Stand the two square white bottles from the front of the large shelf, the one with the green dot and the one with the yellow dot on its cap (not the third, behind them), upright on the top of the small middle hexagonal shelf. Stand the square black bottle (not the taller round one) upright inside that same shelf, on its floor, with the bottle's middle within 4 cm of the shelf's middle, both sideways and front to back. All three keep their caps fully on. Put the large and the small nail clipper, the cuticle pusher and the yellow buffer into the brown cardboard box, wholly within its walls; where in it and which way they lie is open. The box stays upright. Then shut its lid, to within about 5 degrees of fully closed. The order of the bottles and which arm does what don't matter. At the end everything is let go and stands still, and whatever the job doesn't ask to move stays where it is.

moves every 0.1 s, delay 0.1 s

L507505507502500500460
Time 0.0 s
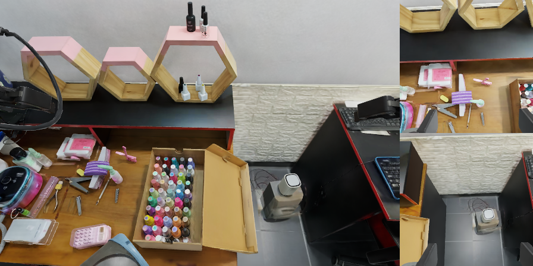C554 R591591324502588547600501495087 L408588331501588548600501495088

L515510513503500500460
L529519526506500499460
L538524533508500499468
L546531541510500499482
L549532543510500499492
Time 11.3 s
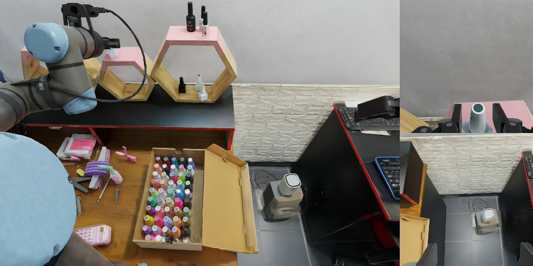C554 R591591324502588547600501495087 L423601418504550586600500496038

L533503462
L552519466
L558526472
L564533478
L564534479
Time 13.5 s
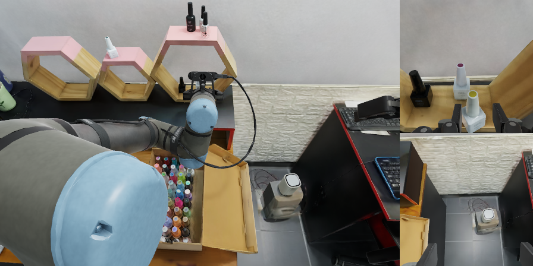C554 R591591324502588547600501495087 L502641402504550587600500496038

L497508515
L499508514
L500507513
L501507512
L500504508500500500463
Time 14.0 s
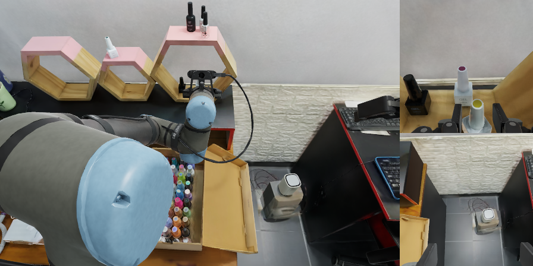C554 R591591324502588547600501495087 L501644408504550587600500496038

L500502503500500500463
L500500500500500500466
L500500500500500500481
L500500500500500500483
L500500500500500500483
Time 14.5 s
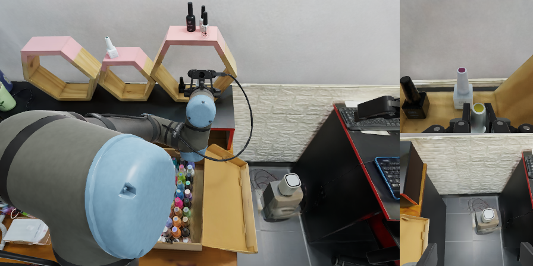C554 R591591324502588547600501495087 L501645410504550587600500496019

L496490497500500500483
L491479495
L475465488
L463459484
L453452479
L452450478
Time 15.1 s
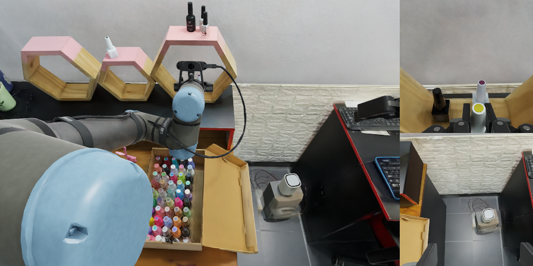C554 R591591324502588547600501495087 L491633405504550586600500496019

L448449480
L446450483
L442454494
L440457503
L438464517
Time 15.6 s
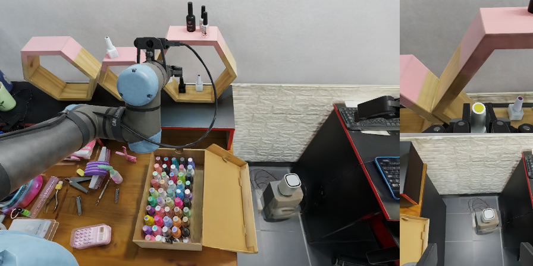C554 R591591324502588547600501495087 L467611399504550586600500496019

L439466525
L441472532
L442474534
L457486533
L472497531
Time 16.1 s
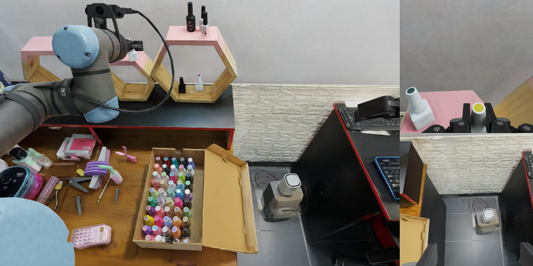C554 R591591324502588547600501495087 L440598412504550587600500496019

L490507520
L495509512
L500510503
L500512501
L500508499500500500520
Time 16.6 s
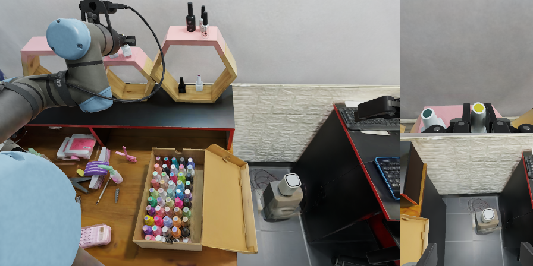C554 R591591324502588547600501495087 L435600419504550587600500496019

L500504500500500500520
L500500500500500500520
L500500500499500500510
hold
hold
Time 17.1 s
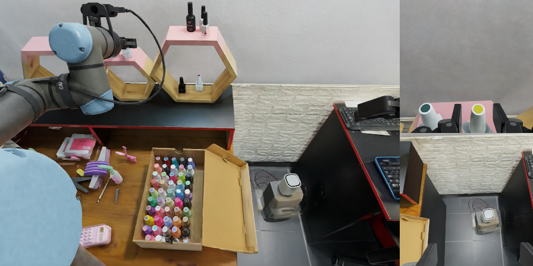C554 R591591324502588547600501495087 L435602419504550586600500496038

hold
hold
hold
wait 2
L500494490
L500488479
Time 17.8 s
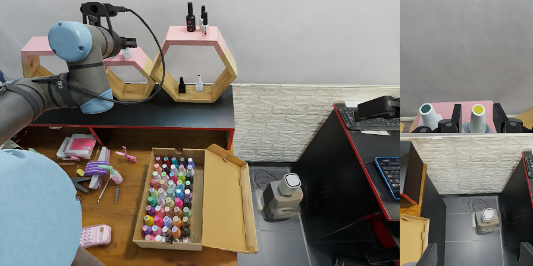C554 R591591324502588547600501495087 L435601419504551586600500496038

L511495467500498500500
L522506463500495500500
L539524466500492500500
L546534472500491500500
L553543481500491500500
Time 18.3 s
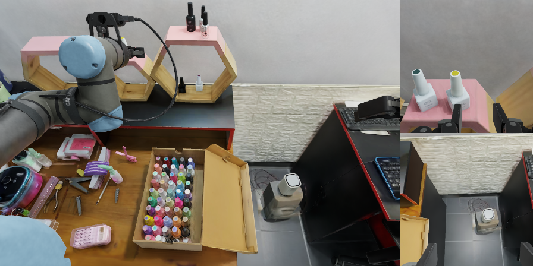C554 R591591324502588547600501495087 L444603405498550586600500502038

L553545485500490500500
L554545494500490500500
L554546500500490500500
L554544508500491500500
L554544511500491500500
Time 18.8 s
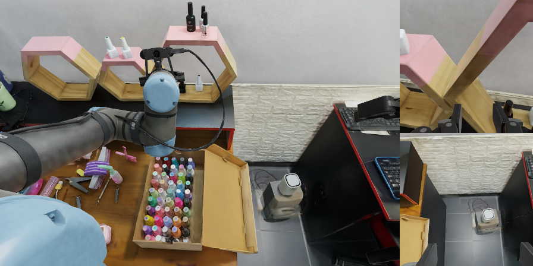C554 R591591324502588547600501495087 L469623401484550585598500518038

L539539519500492500500
L526536524500494500500
L507527526
L500520524
L496510514
